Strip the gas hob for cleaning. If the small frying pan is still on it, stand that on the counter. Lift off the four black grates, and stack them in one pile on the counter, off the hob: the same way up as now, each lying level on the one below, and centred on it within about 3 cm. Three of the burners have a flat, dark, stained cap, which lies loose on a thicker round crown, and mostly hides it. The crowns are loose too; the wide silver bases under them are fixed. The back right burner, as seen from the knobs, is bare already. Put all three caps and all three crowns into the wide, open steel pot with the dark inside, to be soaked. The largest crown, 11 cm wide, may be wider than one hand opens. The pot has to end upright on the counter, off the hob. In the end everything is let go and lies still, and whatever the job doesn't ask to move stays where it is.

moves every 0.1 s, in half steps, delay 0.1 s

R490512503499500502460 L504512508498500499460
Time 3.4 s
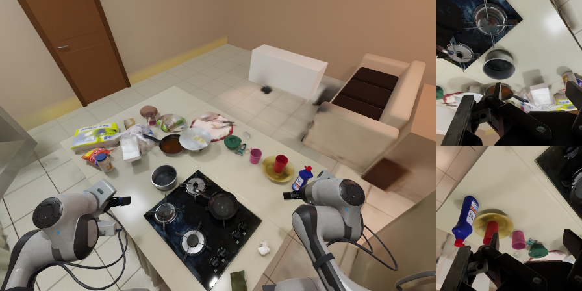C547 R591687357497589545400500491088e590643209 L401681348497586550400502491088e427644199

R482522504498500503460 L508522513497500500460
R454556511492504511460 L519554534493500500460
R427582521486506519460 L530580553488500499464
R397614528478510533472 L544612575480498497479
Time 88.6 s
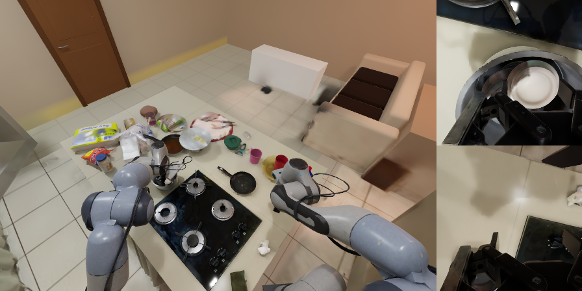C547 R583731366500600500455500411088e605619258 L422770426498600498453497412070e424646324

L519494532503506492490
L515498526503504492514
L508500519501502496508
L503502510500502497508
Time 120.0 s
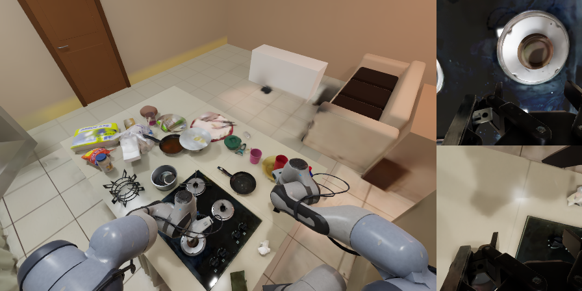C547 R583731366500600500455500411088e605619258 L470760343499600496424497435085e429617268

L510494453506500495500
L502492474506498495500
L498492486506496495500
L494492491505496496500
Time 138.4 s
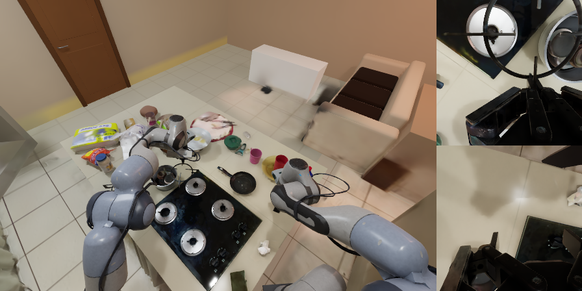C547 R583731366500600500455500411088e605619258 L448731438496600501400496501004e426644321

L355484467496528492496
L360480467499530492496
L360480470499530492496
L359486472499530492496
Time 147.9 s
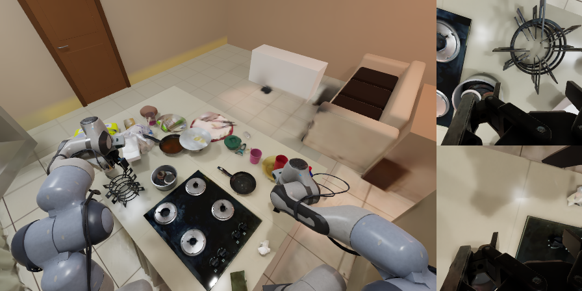C547 R583731366500600500455500411088e605619258 L369714412500600499408500539088e405627299

hold
hold
hold
hold
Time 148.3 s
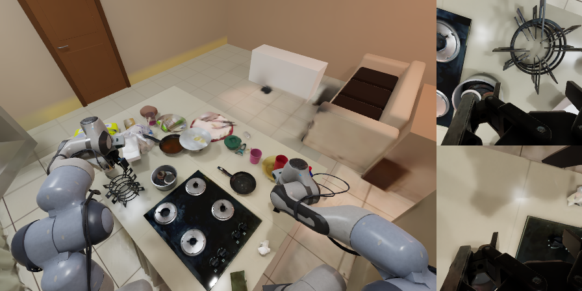C547 R583731366500600500455500411088e605619258 L369714412500600499408500539088e405627299

hold
hold
hold
hold
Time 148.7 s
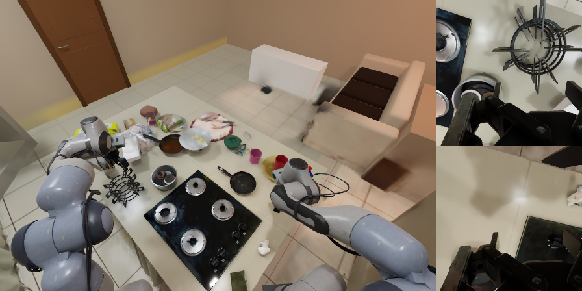C547 R583731366500600500455500411088e605619258 L369714412500600499408500539088e405627299

done
